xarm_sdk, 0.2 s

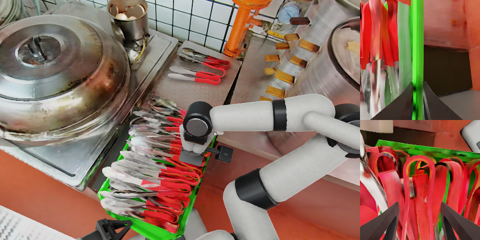R 333 -176 94, 23 -25 -94, -72 61 -34, 49. L 224 101 -9, 8 -89 -44, -30 40 -87, 10. Base. Camera 125 27 764, 42 -27 -87, -44 -90 7
right.set_servo_cartesian([333.0, -176.2, 94.1, -160.2, -2.5, -131.4])
right.set_gripper_position(464)
left.set_servo_cartesian([224.0, 100.9, -8.8, -116.9, -13.8, -167.8])
left.set_gripper_position(96)
base.move(0.0, 0.0, 0.0)

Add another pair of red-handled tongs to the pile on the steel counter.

right.set_servo_cartesian([336.9, -177.0, 89.3, -159.8, -2.1, -131.2])
right.set_gripper_position(85)
left.set_servo_cartesian([223.9, 101.0, -8.8, -117.0, -13.8, -167.8])
left.set_gripper_position(0)
